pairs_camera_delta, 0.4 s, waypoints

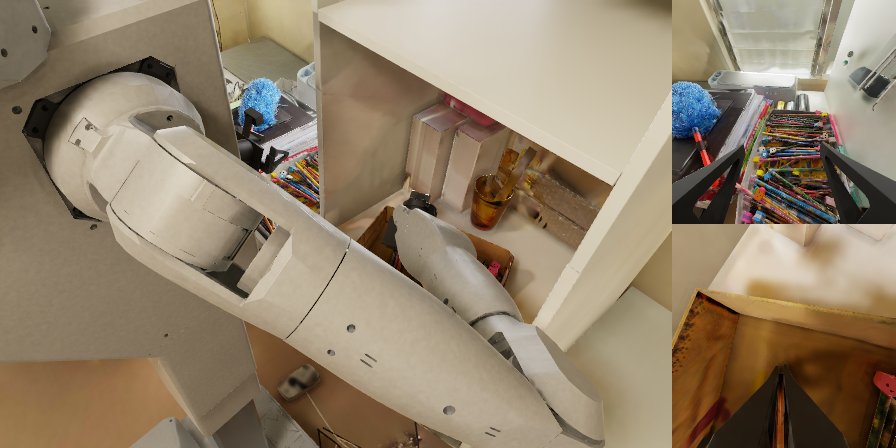R 159 48 1076, 3 26 97, 95 28 -11, 6. L -161 -197 1187, 64 -24 73, 72 53 -45, 89. Camera 1053, 0 -68 -73

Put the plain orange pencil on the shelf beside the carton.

R: position x=+0 y=-64 z=-66 rotation rx=+5.2 ry=+1.2 rz=-0.8 grip=-6
